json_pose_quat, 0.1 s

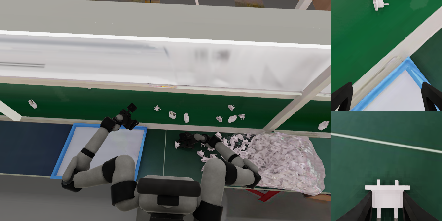R 354 -54 20, -16 78 -60, 98 20 1, 31. L 450 235 151, 46 -41 -79, -66 -75 0, 74. Camera -83 1 1221, 49 3 -87, 6 -100 0
{"right": {"position": [0.354, -0.054, 0.020], "rotation": [0.344, -0.565, -0.694, -0.285], "gripper": 0.031}, "left": {"position": [0.450, 0.235, 0.151], "rotation": [0.116, 0.885, -0.334, 0.303], "gripper": 0.074}}

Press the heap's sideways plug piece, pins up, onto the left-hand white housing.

{"right": {"position": [0.361, -0.054, 0.041], "rotation": [0.320, -0.564, -0.711, -0.272], "gripper": 0.024}, "left": {"position": [0.450, 0.236, 0.151], "gripper": 0.073}}
